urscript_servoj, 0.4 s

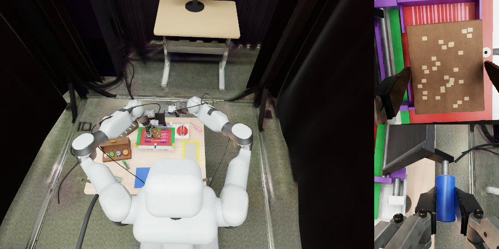R joints 22 73 -71 57 37 -13 -35, 693 93 176, 36 53 -76, 90 2 44, 20. L joints -17 -49 63 -71 -18 26 69, 555 201 112, -1 -21 -98, -100 -3 1, 79. Camera -104 -27 1366, 51 0 -86, 3 -100 2
servoj([0.3783, 1.2817, -1.2409, 0.9928, 0.6461, -0.2259, -0.6170]) # right
rq_move(204) # right
servoj([-0.3006, -0.8482, 1.1025, -1.2358, -0.3148, 0.4519, 1.1981]) # left
rq_move(54) # left

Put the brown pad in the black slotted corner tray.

rq_move(236) # right
servoj([-0.3230, -0.7629, 1.0886, -1.2374, -0.3308, 0.4803, 1.2101]) # left
rq_move(83) # left
